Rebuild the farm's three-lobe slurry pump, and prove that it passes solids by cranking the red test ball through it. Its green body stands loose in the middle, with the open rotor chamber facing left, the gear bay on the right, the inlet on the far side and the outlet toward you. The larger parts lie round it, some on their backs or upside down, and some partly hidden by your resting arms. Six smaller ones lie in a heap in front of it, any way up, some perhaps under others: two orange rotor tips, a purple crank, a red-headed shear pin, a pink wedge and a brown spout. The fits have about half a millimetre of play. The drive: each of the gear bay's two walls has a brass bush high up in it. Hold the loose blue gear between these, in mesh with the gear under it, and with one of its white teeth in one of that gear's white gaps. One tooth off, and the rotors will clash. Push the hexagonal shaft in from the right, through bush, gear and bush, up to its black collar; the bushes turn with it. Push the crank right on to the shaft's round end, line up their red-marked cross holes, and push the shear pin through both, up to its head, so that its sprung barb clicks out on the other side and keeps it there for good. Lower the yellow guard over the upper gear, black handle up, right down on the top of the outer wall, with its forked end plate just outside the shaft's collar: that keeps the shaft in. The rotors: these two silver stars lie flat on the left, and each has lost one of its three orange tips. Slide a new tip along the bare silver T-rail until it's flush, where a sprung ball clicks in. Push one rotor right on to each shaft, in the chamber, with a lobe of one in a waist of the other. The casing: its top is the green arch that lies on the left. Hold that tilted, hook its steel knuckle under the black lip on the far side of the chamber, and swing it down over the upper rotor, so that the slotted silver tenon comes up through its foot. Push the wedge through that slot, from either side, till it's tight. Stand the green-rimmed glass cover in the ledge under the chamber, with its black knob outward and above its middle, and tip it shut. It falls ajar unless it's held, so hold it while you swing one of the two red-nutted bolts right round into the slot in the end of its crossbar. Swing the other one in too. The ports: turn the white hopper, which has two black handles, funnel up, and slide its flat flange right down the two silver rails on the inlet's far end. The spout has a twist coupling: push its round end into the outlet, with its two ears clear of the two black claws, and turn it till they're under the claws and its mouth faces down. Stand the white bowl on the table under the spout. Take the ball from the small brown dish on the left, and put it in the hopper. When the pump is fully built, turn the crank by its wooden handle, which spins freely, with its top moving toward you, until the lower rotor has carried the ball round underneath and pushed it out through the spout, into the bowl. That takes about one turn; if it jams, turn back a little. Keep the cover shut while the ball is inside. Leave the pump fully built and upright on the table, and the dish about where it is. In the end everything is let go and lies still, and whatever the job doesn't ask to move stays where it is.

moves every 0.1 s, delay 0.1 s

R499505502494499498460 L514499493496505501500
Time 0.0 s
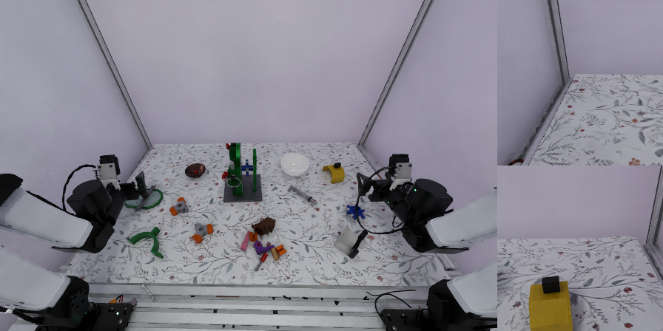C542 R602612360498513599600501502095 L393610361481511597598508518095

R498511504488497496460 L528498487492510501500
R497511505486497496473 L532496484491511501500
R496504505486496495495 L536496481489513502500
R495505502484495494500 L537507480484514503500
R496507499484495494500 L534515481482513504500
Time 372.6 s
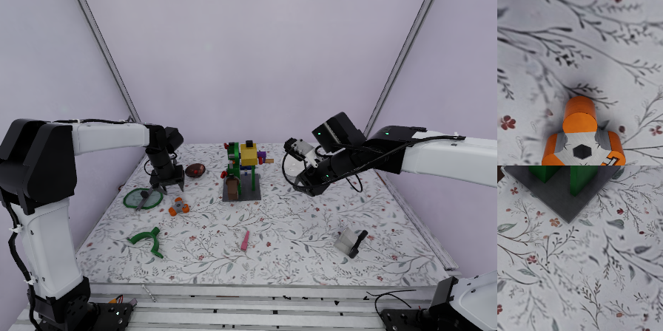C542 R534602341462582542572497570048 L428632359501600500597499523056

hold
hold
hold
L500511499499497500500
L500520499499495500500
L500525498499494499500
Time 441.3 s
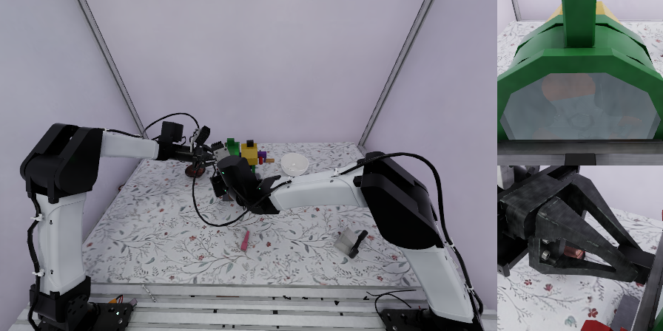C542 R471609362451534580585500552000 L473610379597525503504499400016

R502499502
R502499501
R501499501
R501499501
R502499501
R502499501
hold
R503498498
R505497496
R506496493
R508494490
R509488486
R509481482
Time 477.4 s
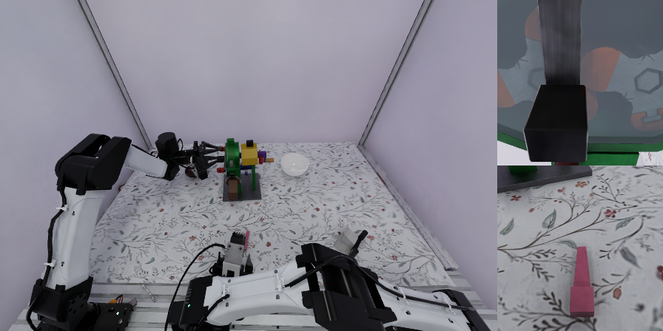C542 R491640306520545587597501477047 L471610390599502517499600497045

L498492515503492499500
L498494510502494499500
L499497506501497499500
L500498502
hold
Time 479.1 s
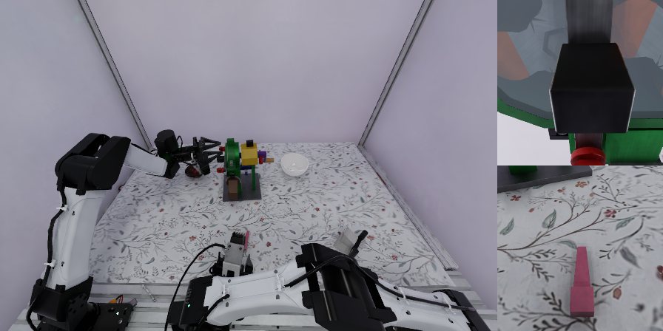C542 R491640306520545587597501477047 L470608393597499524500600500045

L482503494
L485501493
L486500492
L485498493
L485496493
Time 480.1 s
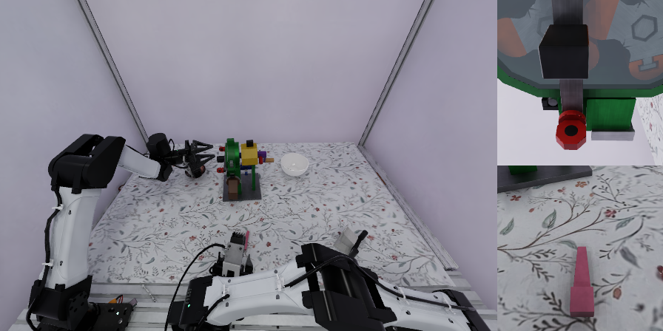C542 R491640306520545587597501477047 L463610392597500524500600499045

L494494495
L494494495
L495494496
L497497498
hold
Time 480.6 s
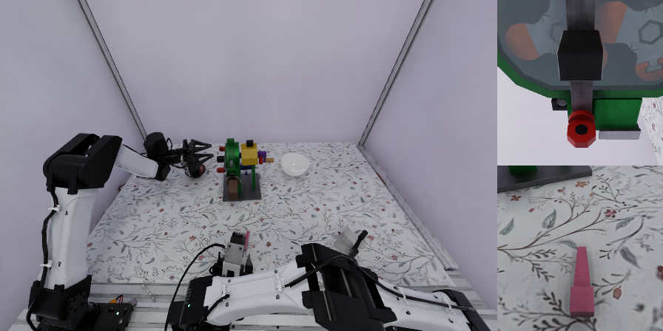C542 R491640306520545587597501477047 L462608391597500523500600499045

L500503500
L500503500
L500503500
L500503500
L500503500
L500502500
L500502500
L500502500
L500502501
R503502509500501500500
R504504516499502500500
R505505521499503500500
R504506520
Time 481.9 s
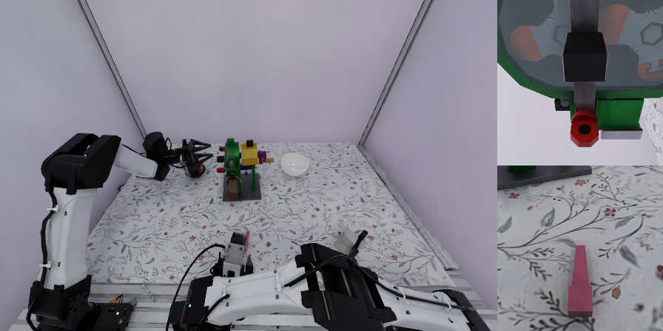C542 R492642307521546586597499476047 L462608391597500523500600499045

R502506518
R501507512
R499504508
R498503506
R498503506
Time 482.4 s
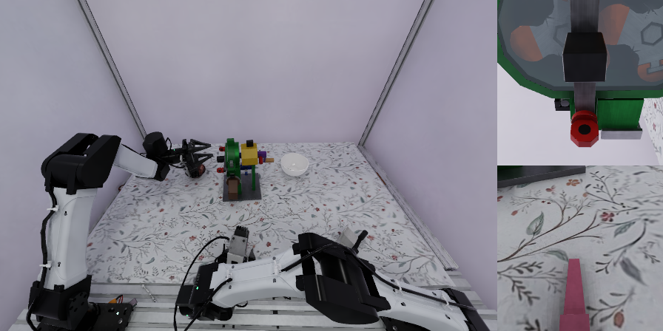C542 R494645312524546585597498474047 L462608391597500523500600499045

R498503508
R498503508
R498501507
R499500507
R499500506
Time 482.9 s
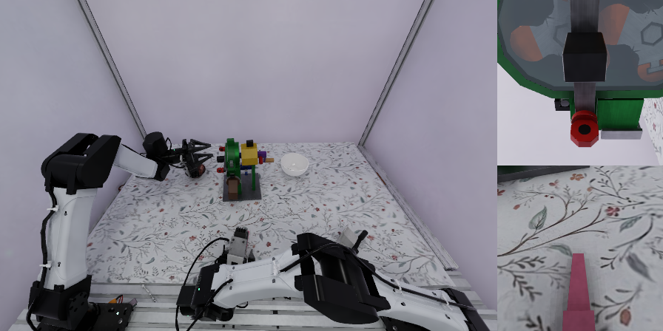C542 R493647313523546586597499475047 L462608391597500523500600499045

R500500505
R500500505
R500500505
R500500504
R501500503
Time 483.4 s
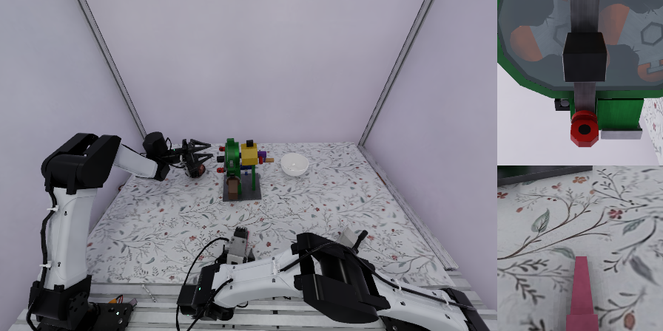C542 R493647314522544587597500476047 L462608391597500523500600499045

hold
hold
hold
R500499498
R500500498
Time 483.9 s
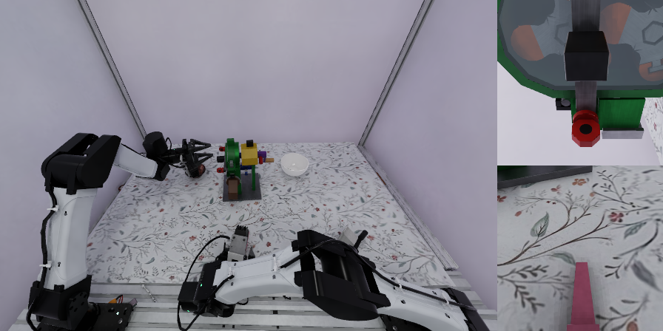C542 R493647315522545587597500475047 L462608391597500523500600500045

R500499498
hold
hold
hold
hold
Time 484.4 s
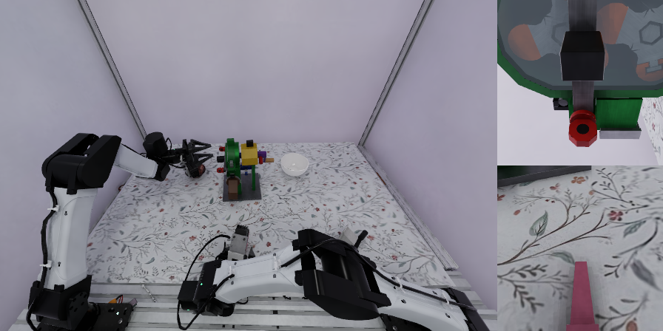C542 R493647315522546586597500475047 L462608391597500523500600499045

R500499499500500500460
R500500500500500500460
R500500500501500499469
R500500500501500499484
R500500500501500499484
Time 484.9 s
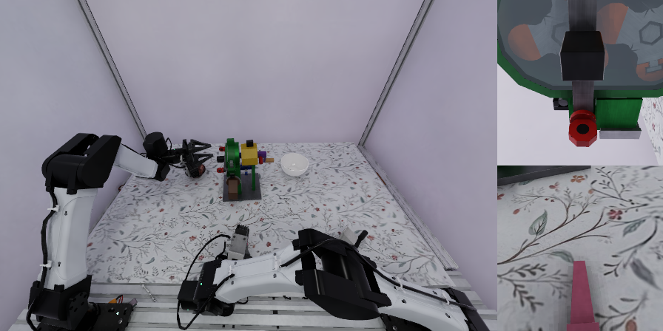C542 R493647314522547586597500474017 L462608391597500523500600499045

R500500501501500499484
hold
hold
hold
hold
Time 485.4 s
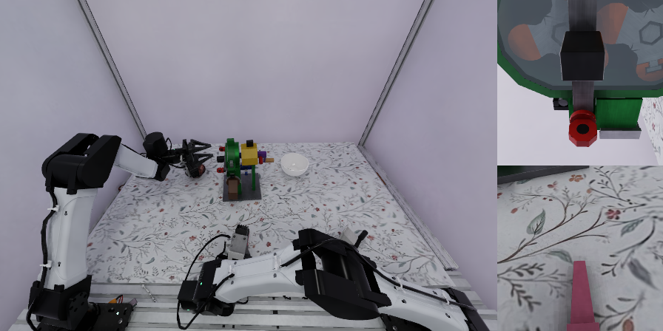C542 R493647314523547585597500474017 L462608391597500523500600499045

hold
hold
R501502501
R501502501
R501502501
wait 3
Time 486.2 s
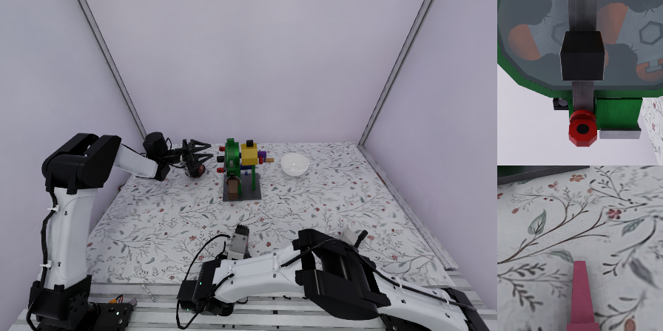C542 R493647314523547585597500474017 L462608391597500523500600499045

hold
hold
R500484501 L496501496493500499500
R500469501 L492502493485500497500
R500469501 L492502493485499497500
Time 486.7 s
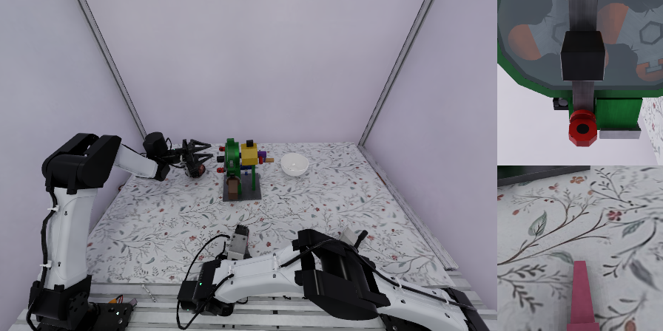C542 R493647314523546586597499474017 L461608391597500523501600498045

R501461506493499499490 L490503489480500496500
R502454511486498498490 L490500486478500494500
R503451514479495497490 L490498483475501493500
R507452516473493497490 L490494481474501492500
R508461515471489497490 L493489480474501492500
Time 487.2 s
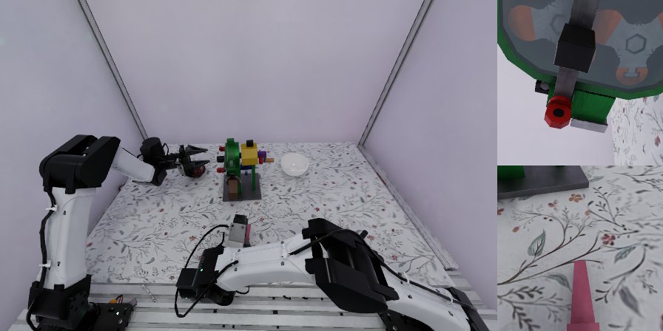C542 R496636319525553581597489477017 L457614389597502526507594467045

R505471511470485498490 L495485480475501492500
R501477508471480500490 L498481479476502491500
R497478506472476503490 L500479479477502491500
R495476507476473506490 L501481478476501491500
R491472508479471509490 L502482477475501491500
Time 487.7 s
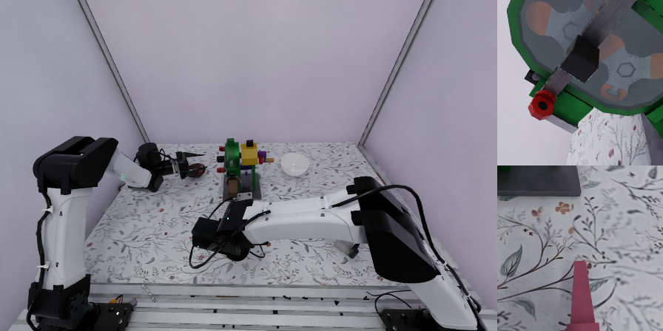C542 R503630326520573565597476498017 L456616383597503526515576437045

R488470509483468511490 L503482477475501491500
R486470509486467513490 L505481478476501491500
R485470508490465514490 L506482478476501491500
R483469509493464515490 L506483478476500491500
R481467509497463516490 L506483477476500491500
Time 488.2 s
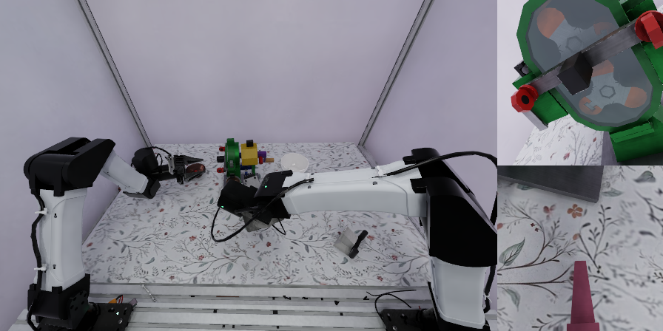C542 R508625331500584554593480530017 L455617377597503526521548415045

R480465510500463517490 L507483477476500491500
R479463510504463518490 L507482479476500491500
R478462510507463518490 L507482480476500491500
R478460510510464519490 L507483480476499491500
R477458511513464519490 L507484479476499491500
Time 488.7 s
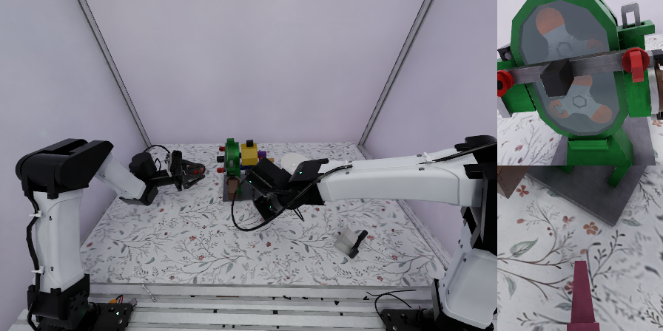C542 R510621336478584549579486560017 L456617370597503525524514404045

R477457511516465519490 L506484484484499493500
R477454511518465519490 L504483490492499495500
R477453511521466518490 L503482494499499497500
R477451511523466518490 L503483495502500498500
R478450510525467517490 L503483494504500498500
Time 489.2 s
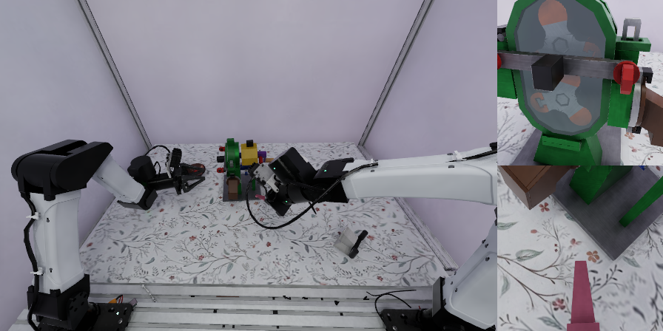C542 R512618341457576548558482579017 L457617368597503525525496403045

R479449510527468517490 L503484494505500499500
R480447509529469517490 L503485495505500499500
R480446509530469517490 L503489497504500499500
R481444509532470516490 L501496499
R481443508533471515490 L500502500
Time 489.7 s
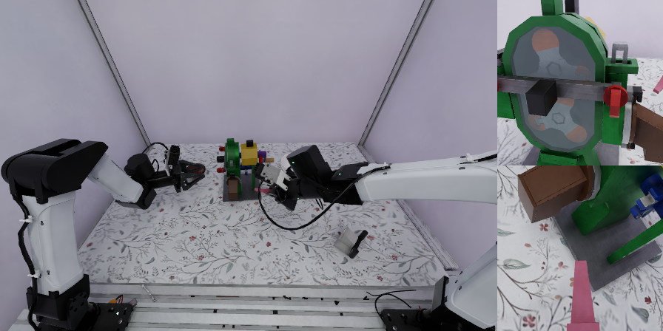C542 R513615345443566550539468586017 L458612366597500525525501403045

R482443507535473514490 L499504500
R483443506536473514490 L500505500
R484443506537474513490 L500505500
R485443506538475513490 L500504500
R485444506538475512490 L500504500
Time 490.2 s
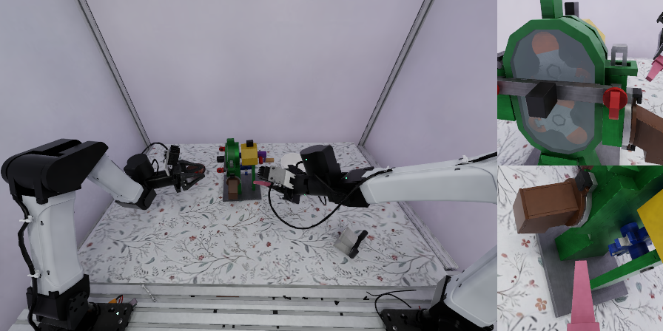C542 R513610350430549552520444580017 L457612366597500526526501403045

R484448504539475511490 L500504500
R484454505538476510490 L500504500
R484462504538476508490 L500504500
R483471504537477507490 L500504500
R483473504538478506490 L500504500
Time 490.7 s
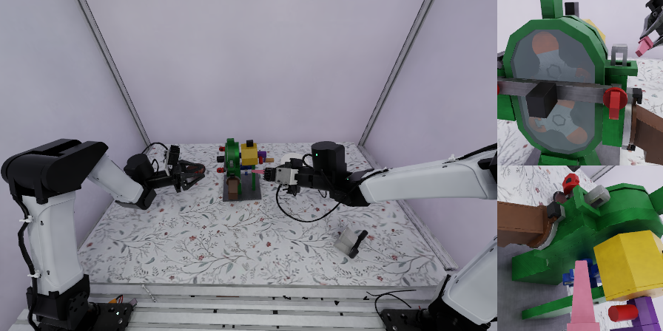C542 R512605355421532552510423563017 L457612366597500526526501403045

R482473504539479506490 L500504500
R482471504541480506490 L500503500
R482467505542481506490
R483463506543482506490
R480458507542483507490
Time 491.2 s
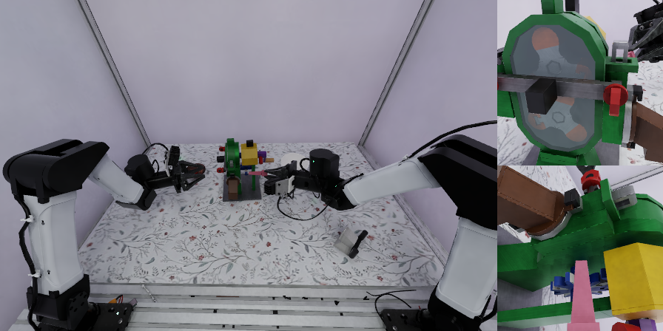C542 R510611361415520548498407536017 L457613366597500526526500403045

R479457504539484508490
R480459500533486507490
R481462496526488507490
R482463493521489507490
R482464492517489507490
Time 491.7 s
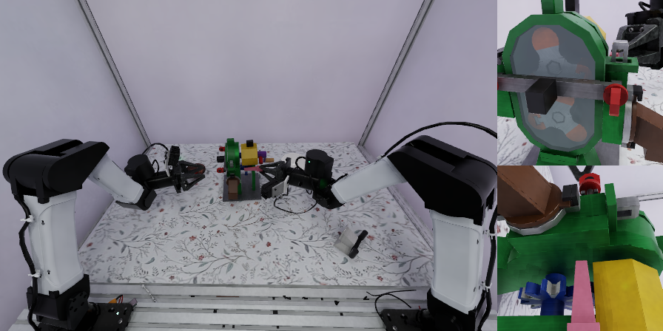C542 R506610366412510546496401513017 L457613366597500526526500403045

R483467492515490507490
R482470491513490507490
R482471490512490507490
R483471488512490507490
R485470488512491507490
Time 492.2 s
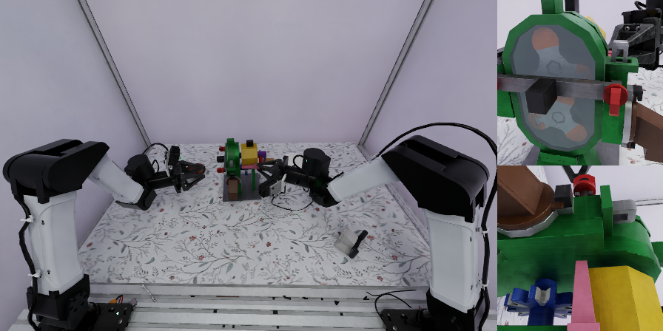C542 R504609367411508544496401511017 L457613366597500526526500403045

R487469489512492507490
R488469488512492506490
R488469488512492506490
R488469489512492506490
R489470489511492506490
R492475491509493506490
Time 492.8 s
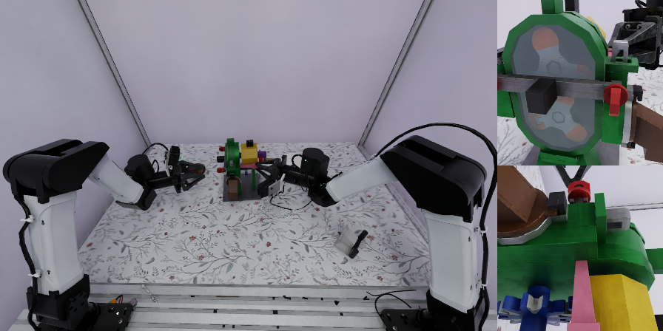C542 R503608367410506544497400508017 L457613366597500526526500403045

R492476491508494506490
R493477491507494506490
R493479492507494505490
R493482492505494504490
R493484492504495503490
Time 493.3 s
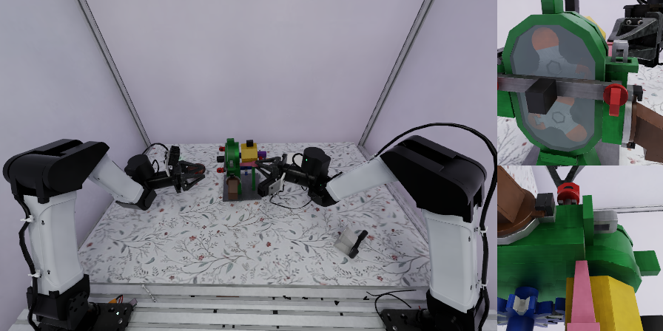C542 R503605367410503543499400504017 L457613366597500526526500403045

R493487492503495503490
R493488492503496503490
R493488492503496503490
R493488492503496503490
R493489492503496502490
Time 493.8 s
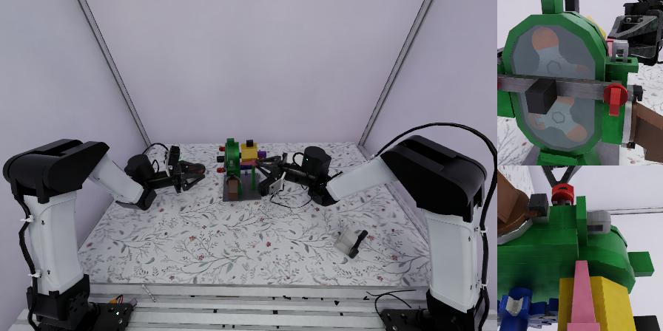C542 R503605367410502543499400503017 L457613366597500526526500403045

R493489492502496502490
R493490492502496502490
R493490492502496502490
R494490492502496502490
R494490492502496502490
R494490492502496502490
R494490492502496502490
R494490492502496502490
R493490492502496502490
R494490492502496502490
R499491494502495502490
R505492495502495502490
R510493496502495502490
R515496499501496501490
R516501502
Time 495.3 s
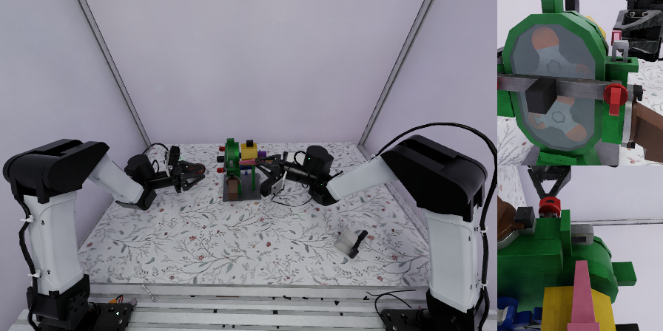C542 R502601364407497536503400498017 L457613366597500526526500403045

R518506509496504498490
R516509511494507497490
R517510514493509496490
R516510515493510496490
R516509515493510496490
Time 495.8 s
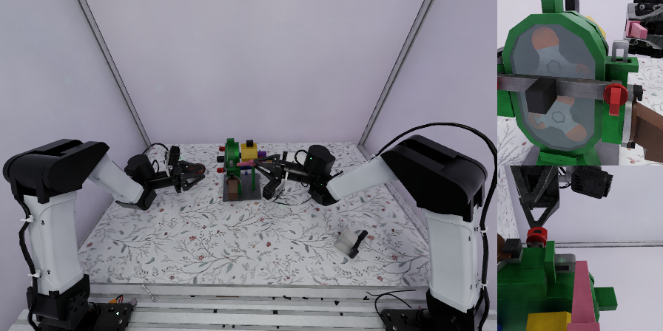C542 R501599360404493527505400494017 L457613366597500526526500403045

R515510515493510496490
R515509516493510496490
R513510516492510496490
R511510516492511496490
R510510516492511496490
R508510516492511496490
R507511517492511496490
R507512518492511496490
R508514519492512495490
R508517519491512495490
R508519519490512495490
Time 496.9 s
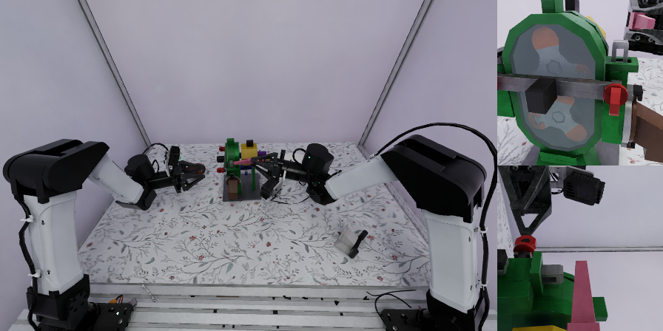C542 R498596359404491525507401492017 L457613366597500526526500403045

R507521520490512495490
R509522521490513494490
R511523522489513494490
R512526522489513494490
R513526521489513494490
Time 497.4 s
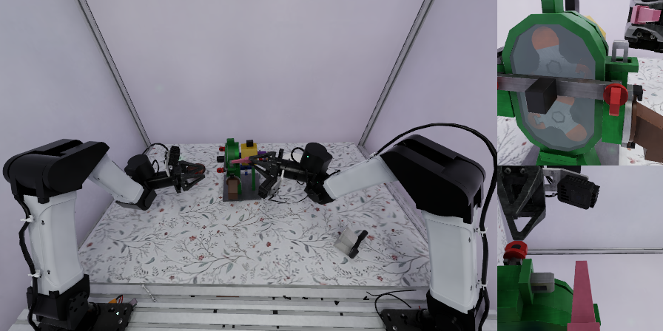C542 R497595359404490525508401491017 L457613366597500526526500403045

R513526521489513494490
R513526521489513494490
R512526520489512494490
R511525517490510494490
R510522513491508495490
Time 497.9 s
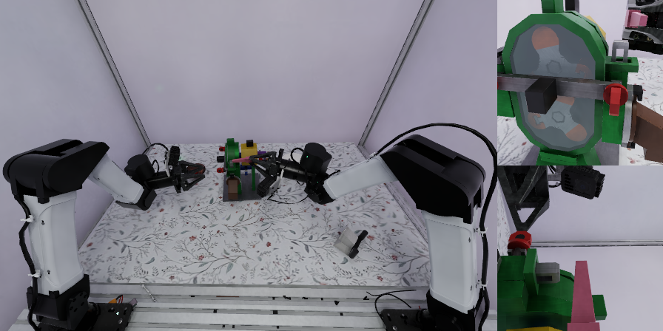C542 R498597361405493530506400495017 L457613366597500526526500403045

R507517508493505496490
R506510506496503498490
R503503503
hold
R499499498
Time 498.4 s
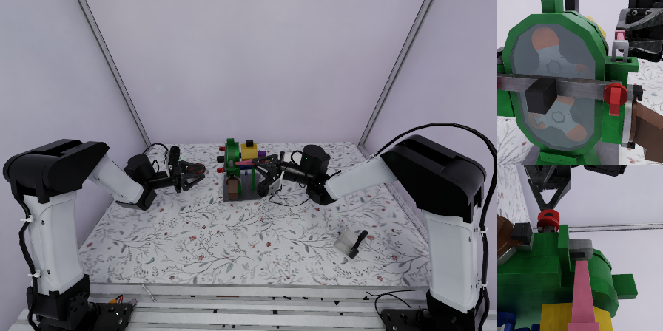C542 R500602364407499536502400501017 L457613366597500526526500403045

R499499498
R499498498
R499498498
R499498498
R499498498
R499498498
R499498498
R499499499
hold
R498499499
R498501500
R497502500
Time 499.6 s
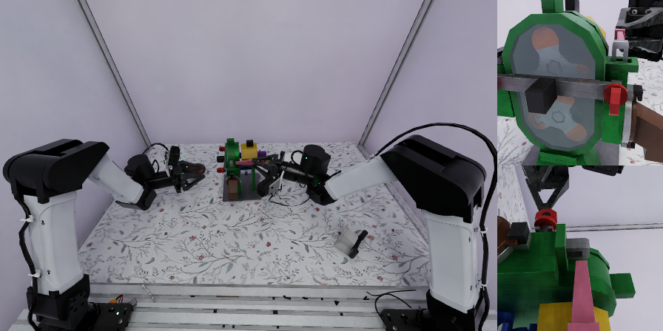C542 R500601364407498536502400500017 L457613366597500526526500403045

R497503501
R497504501
R497504502
R497503502
R496502503
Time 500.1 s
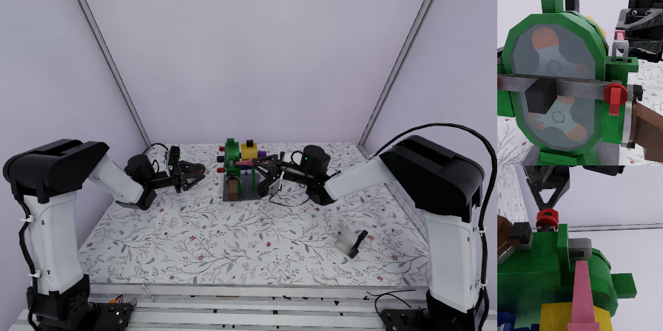C542 R500602364407498536502400500017 L457613366597500526526500403045

R495501503
R495500503
R494499503
R493498503
R492497503
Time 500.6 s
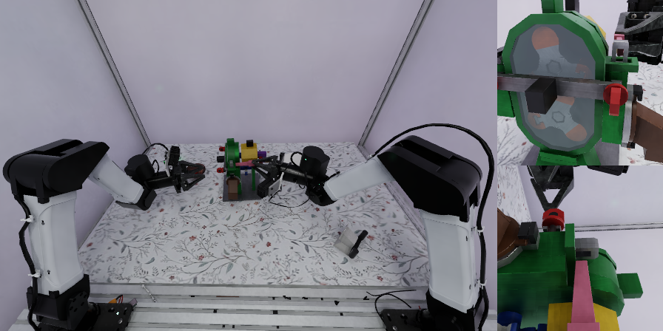C542 R500603364407499536502400501017 L457613366597500526526500403045

R492497503
R493497503
R493497503
R493498503
R493498503
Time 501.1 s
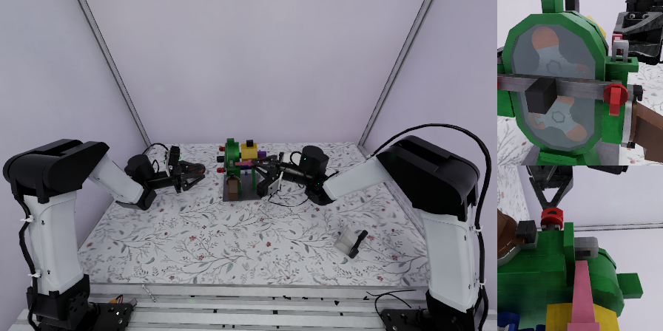C542 R499603364407498536502400501017 L457613366597500526526500403045

R493498503
R492498503501499500490
R491498502
R491498501
R490499501
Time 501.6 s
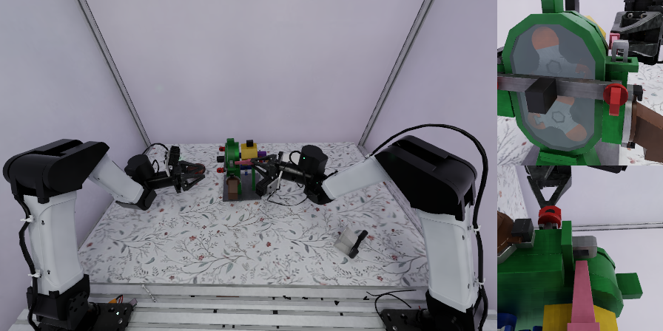C542 R499603365407498536502400500017 L457613366597500526526500403045

R491499500
R491499500
R491500499
R491500499
R492501499
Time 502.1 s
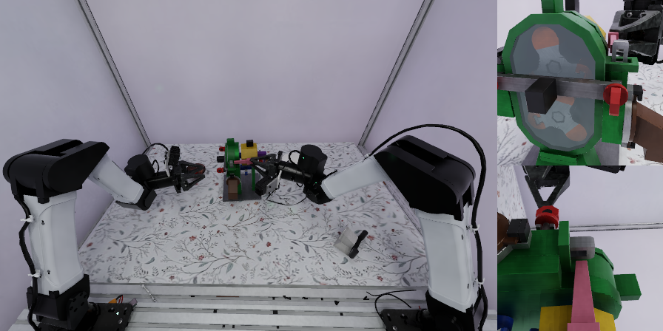C542 R498602365407497536503400499017 L457613366597500526526500403045

R496502500
R496502500
R496502500
R496502500
R496502499
R496502499
R496502499
R496502500
R496502499
R496502499
R496502499
R496502499
R499502499
R502502498
R504503498
R506503497499500499490
R506504496
R506504496
R506504495
R506505494498500498490
R506505493
R506505492
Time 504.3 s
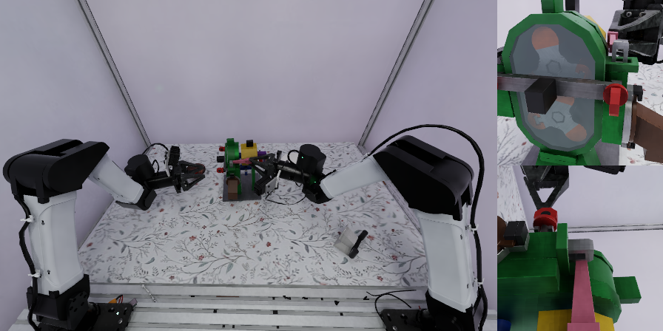C542 R497602365406498535502400500017 L457613366597500526526500403045

R506502493
R506501494
R506501494
R506501494
R506501494
R506501495
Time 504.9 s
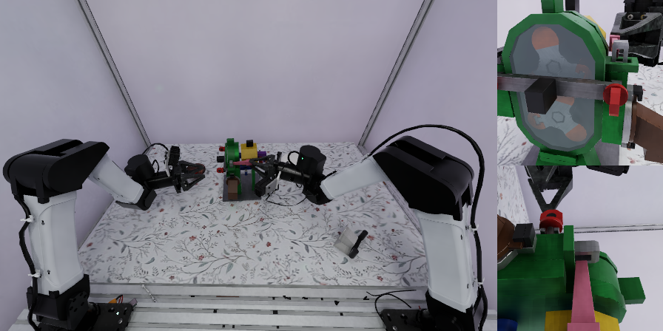C542 R498603364406498535502400500017 L457613366597500526526500403045

R504500497
R502501499
hold
hold
hold
R500501501
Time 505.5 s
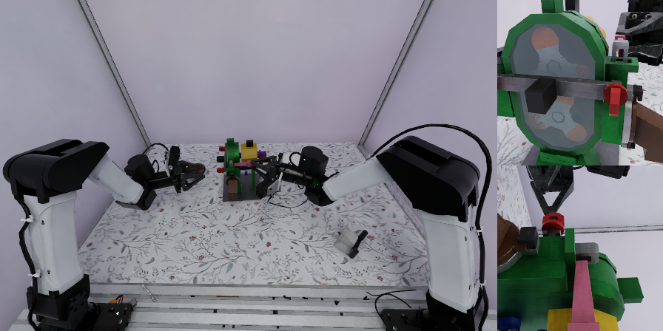C542 R499603363406499535502400501017 L457613366597500526526500403045

R500500502
R499500502
R498500502
R498500502
R497500503500499500490
R496500503
R496500503
R495500504
R495500504
R494500505
R494500505
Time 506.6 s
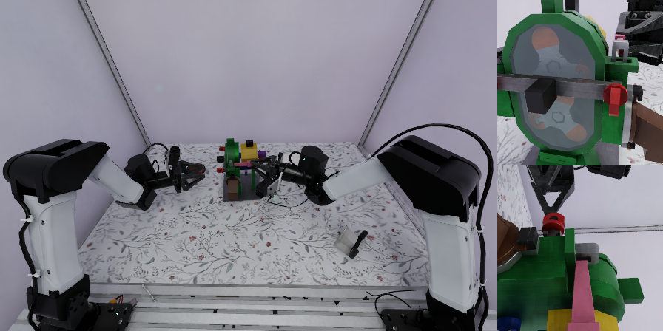C542 R498603364406499535501400501017 L457613366597500526526500403045

R494500505501499501490
R493500504
R493500504
R492500504
R491500504
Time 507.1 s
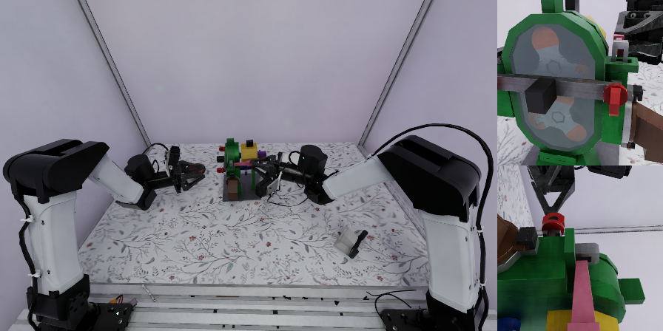C542 R498603364406500535501400502017 L457613366597500526526500403045

R490500503502499502490
R491500503502499502490
R492500503503499502490
R493500504503499502490
R493500504503499502490
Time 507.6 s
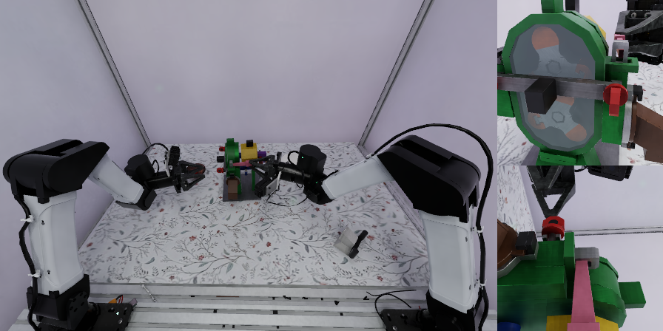C542 R497603364406500534501400502017 L457613366597500526526500403045

R493500504502499502490
R493500504502499502490
R495500502
R500500502
R500500502
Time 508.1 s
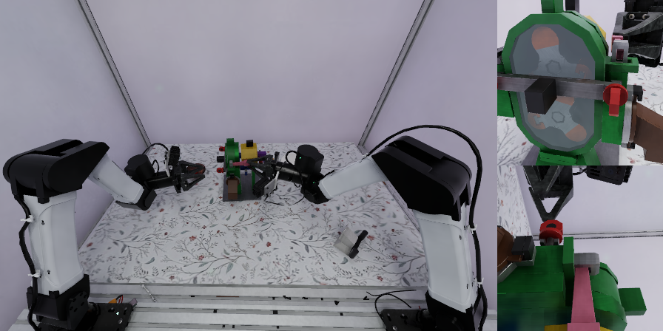C542 R496603364406498533502400500017 L457613366597500526526500403045

R500500502
R500500502
R500500502
R500500502
R500500502
R500501502
R500500502
R500500502
R499500501499503500490
R498500500499504499490
R498500499499506499490
R497499498499508499490
R497499497499510499490
R497499497498510499490
